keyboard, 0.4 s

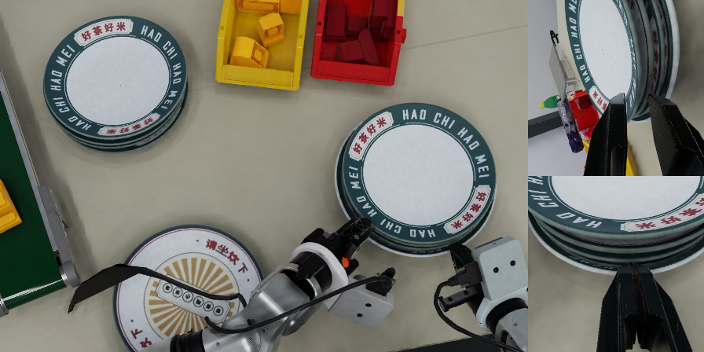R 235 864 234, -33 47 82, 93 0 37, 0. L 114 826 249, 59 52 61, -36 85 -38, 17. Camera 914, 0 93 36, 100 0 0

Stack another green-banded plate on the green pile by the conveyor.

L> d6 f5 w4 k2 j3 x1
